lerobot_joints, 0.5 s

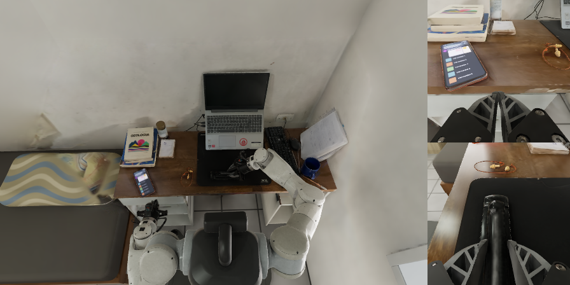R joints -30 -52 11 -64 33 5 56, 480 -66 33, 2 72 -70, 100 -2 0, 28. L joints 139 -72 -112 -125 -24 22 -7, 316 336 42, 85 -2 -53, -1 -100 1, 0. Camera -123 35 1239, 56 -1 -83, -2 -100 0
{"right_j1.pos": -30.0, "right_j2.pos": -52.1, "right_j3.pos": 11.3, "right_j4.pos": -64.1, "right_j5.pos": 32.9, "right_j6.pos": 4.5, "right_j7.pos": 56.3, "right_grip.pos": 34, "left_j1.pos": 138.8, "left_j2.pos": -72.1, "left_j3.pos": -111.9, "left_j4.pos": -125.3, "left_j5.pos": -24.3, "left_j6.pos": 22.3, "left_j7.pos": -7.1, "left_grip.pos": 0}

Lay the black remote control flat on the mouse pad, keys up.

{"right_j1.pos": -30.6, "right_j2.pos": -52.9, "right_j3.pos": 10.9, "right_j4.pos": -62.6, "right_j5.pos": 32.7, "right_j6.pos": 3.6, "right_j7.pos": 56.1, "right_grip.pos": 20, "left_j1.pos": 133.1, "left_j2.pos": -61.3, "left_j3.pos": -118.0, "left_j4.pos": -123.8, "left_j5.pos": -37.5, "left_j6.pos": 28.7, "left_j7.pos": -23.6, "left_grip.pos": 82}
